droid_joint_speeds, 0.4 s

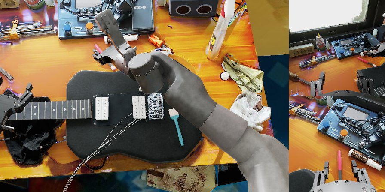R joints 55 9 -59 -71 65 45 -23, 612 96 98, 63 43 -64, 56 -83 0, 49. L joints 4 13 -30 -125 -2 48 -48, 463 315 214, 92 -27 -27, -29 -96 -1, 70. Camera 122 15 1041, 33 -2 -94, -7 -100 0

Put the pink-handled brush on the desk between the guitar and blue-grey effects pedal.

done
